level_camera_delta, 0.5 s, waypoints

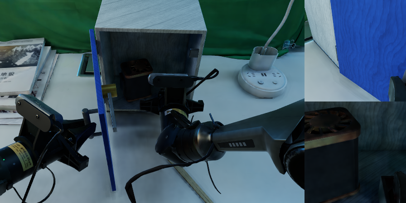R 59 453 469, 0 31 95, 100 0 0, 11. L -116 406 315, 57 33 75, 79 0 -61, 12. Camera 516, 2 72 69, 100 -3 0

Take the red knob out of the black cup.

R499498502500499500489 L500500500500500500496
